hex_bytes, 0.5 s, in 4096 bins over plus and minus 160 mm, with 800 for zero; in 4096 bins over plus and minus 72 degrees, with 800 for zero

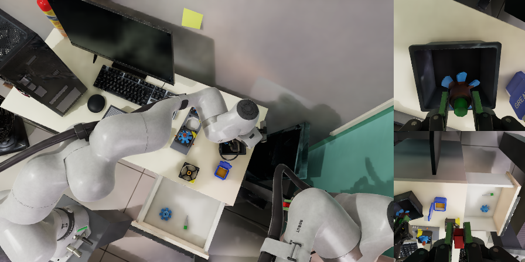R 289 821 5, -25 97 8, -30 0 -95, 12. L 153 1045 275, 0 100 0, 0 0 -100, 28. Camera 1147, 1 96 29, 100 -1 0

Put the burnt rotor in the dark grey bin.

800800800800800800FED8038027FB800800800FFB
